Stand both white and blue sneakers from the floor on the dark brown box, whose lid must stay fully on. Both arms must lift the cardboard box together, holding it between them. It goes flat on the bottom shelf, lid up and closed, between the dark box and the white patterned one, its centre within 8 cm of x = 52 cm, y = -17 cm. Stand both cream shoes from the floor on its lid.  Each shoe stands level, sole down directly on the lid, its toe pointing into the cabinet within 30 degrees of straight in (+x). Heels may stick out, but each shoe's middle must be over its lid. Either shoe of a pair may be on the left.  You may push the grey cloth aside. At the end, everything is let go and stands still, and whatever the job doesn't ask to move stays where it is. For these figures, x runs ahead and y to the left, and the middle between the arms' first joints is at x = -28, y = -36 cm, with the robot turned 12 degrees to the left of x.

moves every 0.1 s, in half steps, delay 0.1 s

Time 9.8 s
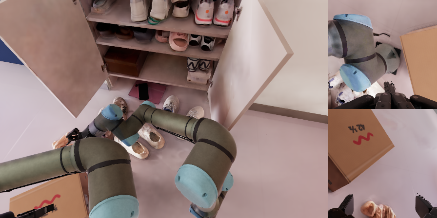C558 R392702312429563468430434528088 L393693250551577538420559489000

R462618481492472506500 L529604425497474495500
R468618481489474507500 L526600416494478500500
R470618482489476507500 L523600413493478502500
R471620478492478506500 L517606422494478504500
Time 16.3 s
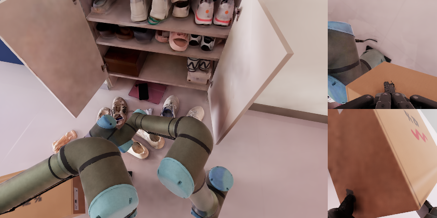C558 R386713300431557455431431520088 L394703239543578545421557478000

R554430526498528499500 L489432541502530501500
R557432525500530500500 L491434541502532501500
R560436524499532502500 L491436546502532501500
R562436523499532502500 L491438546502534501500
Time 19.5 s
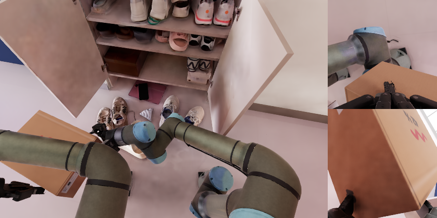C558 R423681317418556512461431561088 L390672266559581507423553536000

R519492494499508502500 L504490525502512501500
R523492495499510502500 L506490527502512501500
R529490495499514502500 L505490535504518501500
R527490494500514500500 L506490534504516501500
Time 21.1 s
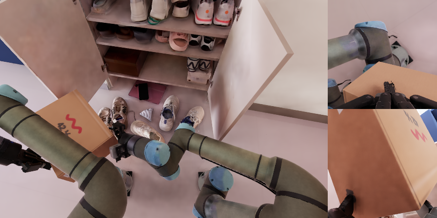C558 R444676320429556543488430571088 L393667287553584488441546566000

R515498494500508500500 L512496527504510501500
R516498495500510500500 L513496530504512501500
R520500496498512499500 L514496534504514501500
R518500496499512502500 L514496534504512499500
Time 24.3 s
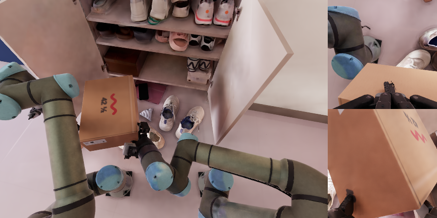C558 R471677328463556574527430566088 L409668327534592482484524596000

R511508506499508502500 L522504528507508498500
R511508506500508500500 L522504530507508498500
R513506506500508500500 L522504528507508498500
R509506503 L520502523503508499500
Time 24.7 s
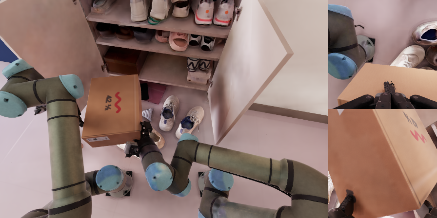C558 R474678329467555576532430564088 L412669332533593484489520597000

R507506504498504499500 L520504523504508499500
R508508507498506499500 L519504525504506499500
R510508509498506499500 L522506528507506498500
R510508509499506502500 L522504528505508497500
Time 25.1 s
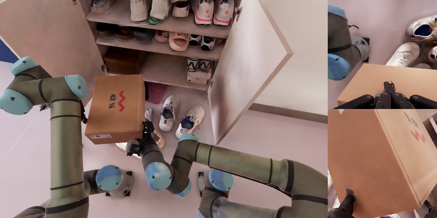C558 R476679331471556578534430563088 L415670337532594486494517598000

R511508510499506502500 L525506527505508497500
R512508508499508502500 L524506529507508498500
R512508508500508500500 L524506529507508498500
R508506507 L518504521505506497500
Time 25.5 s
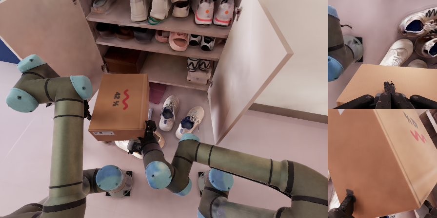C558 R479680333474556579538431561088 L418671342531594488499513599000

R508508509500504500500 L518504521503506497500
R508510509500504500500 L520506523505506497500
R509510511500506500500 L522508528507508498500
R509510511500506500500 L522508528508506496500
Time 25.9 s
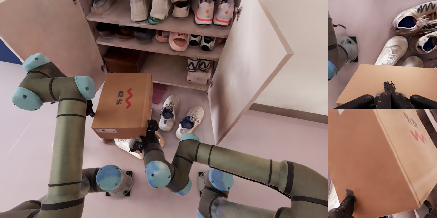C558 R481681335477555580540430560088 L420672346531595490503510599000

R509510511497506501500 L523506527508506496500
R509510511497506501500 L525506527506506496500
R509510511498506499500 L523508527507508498500
R506508508 L520506521505506497500
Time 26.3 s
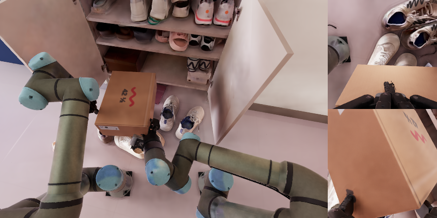C558 R484683337481556581542431558088 L423674352531595493507505600000

R507510511500504500500 L520506521505506497500
R506510513499504502500 L520506523505506497500
R508512513499506502500 L522508528508506496500
R510510514 L522508528508506496500
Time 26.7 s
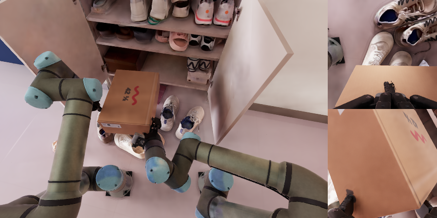C558 R486684339484556581544430556088 L426675356531595496510501599000

R510510516500504500500 L523508527506506496500
R510510516500504500500 L523508527505506497500
R508512515500506500500 L521510526507506498500
R504510512 L518508521505506497500
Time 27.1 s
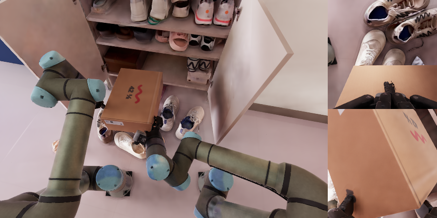C558 R488686342487556582546430555088 L429677361531595499514496599000

R504510514500504500500 L518508521505506497500
R506508515 L520506523506504496500
R507510517499504502500 L522508528508504496500
R507510517 L520510528508504496500
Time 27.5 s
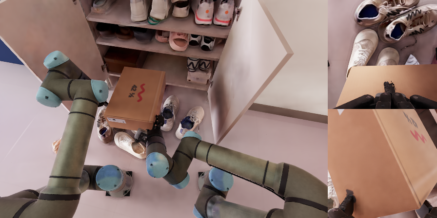C558 R490687345489555583548430553088 L431678365532595503517492598000

R507512517497504501500 L520510528508506496500
R506512519500504500500 L521510526508506496500
R506512519 L520508528508506496500
R506508515500502500500 L518506521505504497500
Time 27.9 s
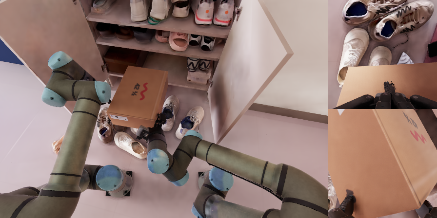C558 R492689349492556583550430552088 L434680371533594507519486597000

R504508514 L518508521505504497500
R505510516498502499500 L518508523505504497500
R503512522500502500500 L520510530508504496500
R504512520500504500500 L520510528508504496500
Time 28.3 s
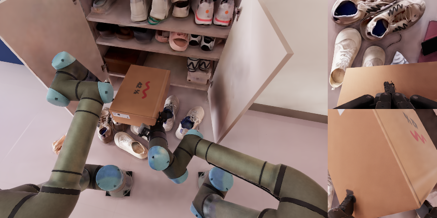C558 R493691352493556583550430551088 L436682375534594510521482596000

R506512521 L520510528508504496500
R506510521499502502500 L521508526508506496500
R505510523 L520508528506506496500
R503508518499502502500 L518508521506504496500
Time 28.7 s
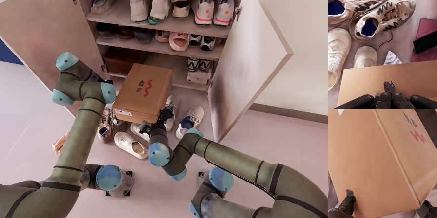C558 R495692356495555583552430550088 L438683381535592514523476594000

R503508518 L516508522506504496500
R502508520 L518508523506504496500
R504508525500502500500 L518508529506504496500
R504510525 L518510527508502496500
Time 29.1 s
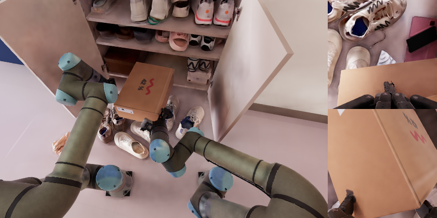C558 R496694360496556583553430549088 L440685385537591518525472593000

R503510524 L518508529508504496500
R502508526499500502500 L518508527508504496500
R502510526 L518508529506504496500
R502508520499502502500 L518506523506502496500
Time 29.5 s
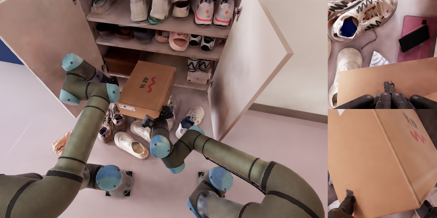C558 R498695364498556583553430548088 L442686391538590522526467591000

R502508520 L518508523506502496500
R501508522 L517506525506504496500
R503506530 L516508528506504496500
R501506528 L516506528506504496500
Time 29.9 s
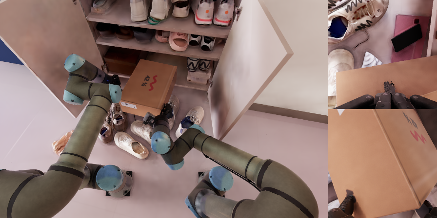C558 R499697369499556583554431547088 L443688396540588526526462589000

R501506528500500500500 L516506528508502496500
R501508528 L516506528508502496500
R501508528 L518508529506502496500
R499504523 L516506522504502495500
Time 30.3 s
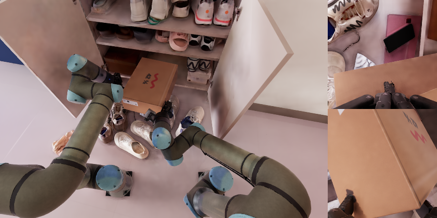C558 R501698374500556583554430547088 L445689402541586530526458587000

R499504523 L515506524505502497500
R499502527499500502500 L515504526505502497500
R500504532 L515504530506504496500
R500502532 L516504528506504496500
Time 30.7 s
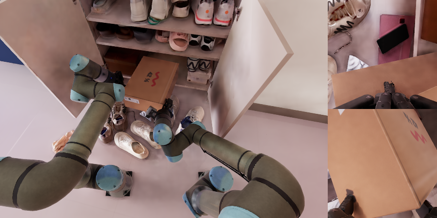C558 R502699379500556583554430547088 L446690407542585532526454585000

R500502532 L516504528506502496500
R501502530 L516504528505502497500
R501504530 L515506530505502497500
R498500525 L515502524505502497500
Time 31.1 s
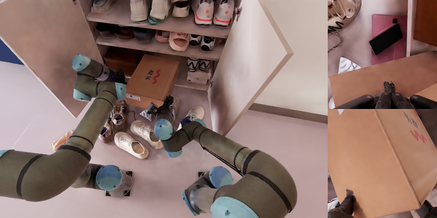C558 R503700384500556583555431547088 L448691412543583535526451583000

R498500527 L515502524504502495500
R499500527 L517502527503502497500
R500502532500500500500 L517502531503504497500
R500500532 L517502531505502497500
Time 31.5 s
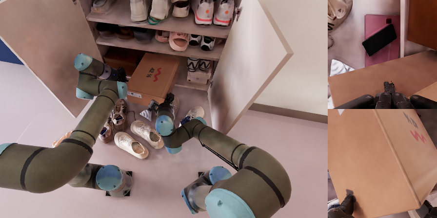C558 R504701389501556583555431547088 L449691417544581538526448581000

R500500532 L515502530506502496500
R500500532 L518502529504502495500
R500502532 L518502529503502497500
R498500527 L515500524
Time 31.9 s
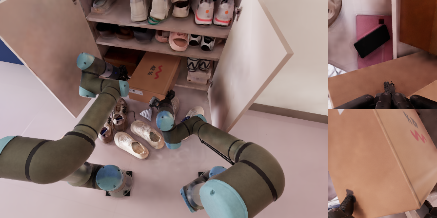C558 R506701395502556583555430546088 L450692423545579540525445580000

R498500527 L515500524503502497500
R499498527 L517500527
R500498532 L518500529
R500498532 L518500529503502497500
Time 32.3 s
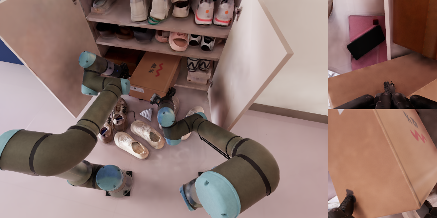C558 R507701400501556583555430546088 L452692428546578542525444579000

R499500534 L518500529
R502500532 L520500530
R502498532 L520500530503504499500
R500498525 L517500525
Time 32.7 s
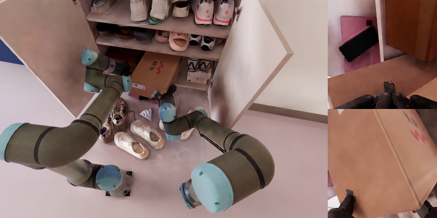C558 R508702405502556583555430546088 L453692434546577543525442578000

R498504527 L517504525
R498508525 L518508523
R499510527 L520512523
R498508525 L518510521501502496500
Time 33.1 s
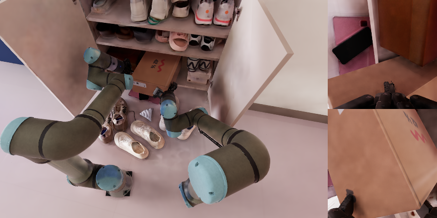C558 R510703410502556583555430546088 L454693439546577544525441577000

R499506523 L516508520
R498506520 L517508518
R496504518 L516506516
R497506516 L515506513
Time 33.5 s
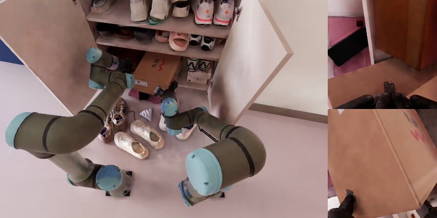C558 R511704414502556583555430546088 L456695443547576544525440576000

R495504515 L515504511
R496504513 L515504511
R496502513 L516504509
R495502509 L515504507
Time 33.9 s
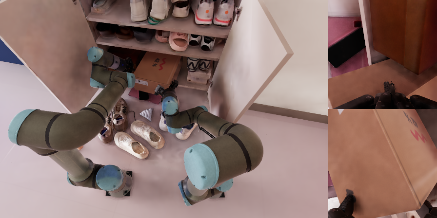C558 R511706417502556583555430546088 L456696445547576544525440576000

R492504506 L511506504
R492506504 L512506502
R492506504 L513508500
R493508502 L513508498
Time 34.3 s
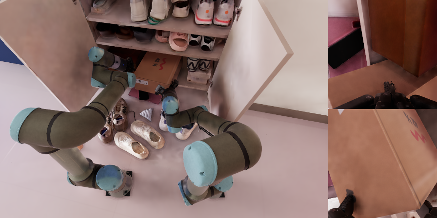C558 R512706418502556583555430546088 L457697446547576545525440576000

R491508501 L511510497
R491506501 L511508497
R491506501 L511508499
R494504500 L513506500
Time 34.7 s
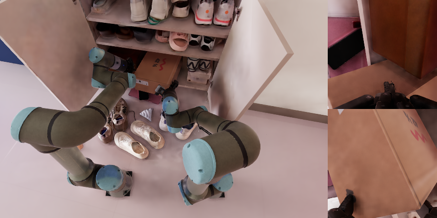C558 R512708418502556583555430546088 L457698447547576545525440576000

R494506500 L511508499
R494506500 L511506497
R493506502 L511506497
R491506501 L511506497
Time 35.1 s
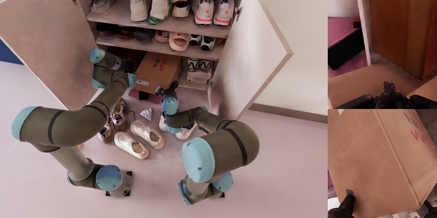C558 R512709418501556583555430546088 L457699447547576545525440576000

R491506501 L511508499
R492504499 L511508499
R492504499 L511506497
R492506499 L511506497
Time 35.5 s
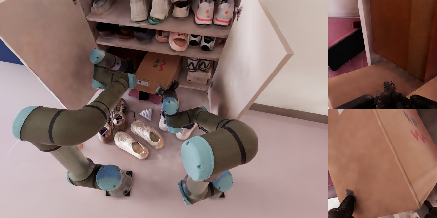C558 R512709419502556583555430546088 L457700447547576545525440576000

R492504499 L511504497
R492502499 L511504497
R492500499 L511504497
R492500499 L511504497
R492502499 L511504497
R492500499 L509504497
R492500499 L509504497
R492500499 L509504497
R492500499 L511504497
R492500499 L511504497
R492500499 L509504497
R492500499 L509504497
R499500489 L498500493
R506500481 L487496489
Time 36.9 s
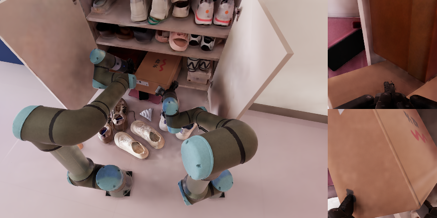C558 R512710419501556583555430546088 L457701447547576545525440576000

R501500454 L464476455
R492500436 L447456424
R473500415501500498500 L438444400499494497500
R466500411500498494500 L438448402497488497500
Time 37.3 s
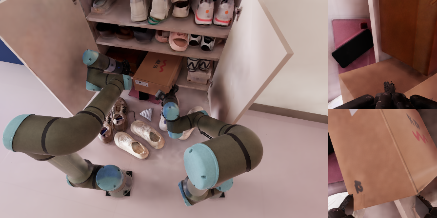C558 R511710410500556583555430547088 L450696438548576544525440576000

R466502430499490478500 L436458407490472491500
R469502454499482466500 L437464412487462487500
R473504485497474451500 L435474417480448483500
R475502500496472442500 L434476419478444482500
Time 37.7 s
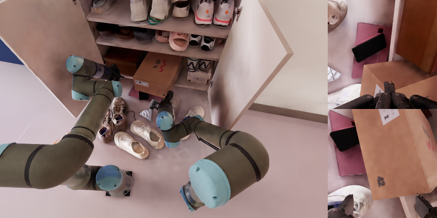C558 R505710398503556583540423551088 L439688421544576548507444583000

R477502511494470435500 L435482424475436479500
R475502511494468435500 L435482424475434479500
R477502511496468435500 L434484426475434479500
R477502511496468435500 L433484423475434479500
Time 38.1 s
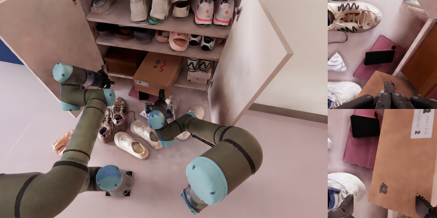C558 R501710400509556582496418557088 L427684406534579551466459585000

R477502511497468434500 L433484423476434477500
R475502513494468435500 L435484424476434477500
R475502511496468435500 L435484424476434477500
R475500513496468435500 L435484424473434479500
